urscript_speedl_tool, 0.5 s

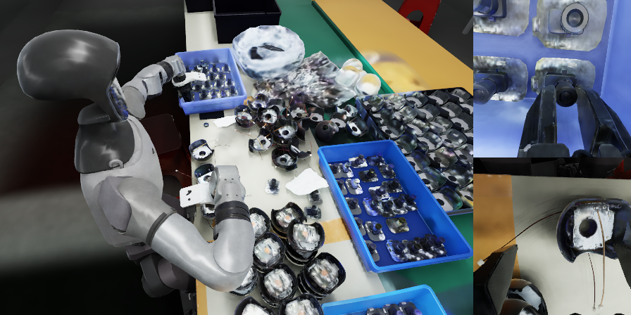R -62 618 336, -21 97 11, -16 -14 98, 80. L -191 661 842, 17 99 3, 18 0 -98, 15. Camera 697, 0 77 64, 100 0 0

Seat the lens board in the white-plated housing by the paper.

speedl(in_tool([0.000, 0.000, 0.000, 0.00, 0.00, 0.00]), a=5) # right
rq_move(1) # right
speedl(in_tool([0.016, 0.001, -0.043, -0.01, -0.01, 0.02]), a=5) # left
rq_move(231) # left
